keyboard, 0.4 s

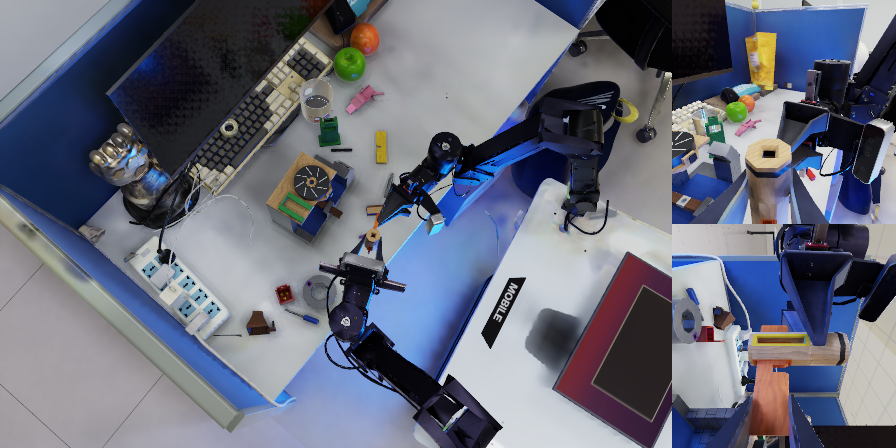R 91 1160 337, -71 0 -70, 0 -100 1, 23. L 70 1125 282, 27 1 96, 96 -3 -27, 26. Camera 1332, 0 96 27, 100 0 0

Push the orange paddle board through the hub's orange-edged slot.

R> a4 s15 x13 L> x14
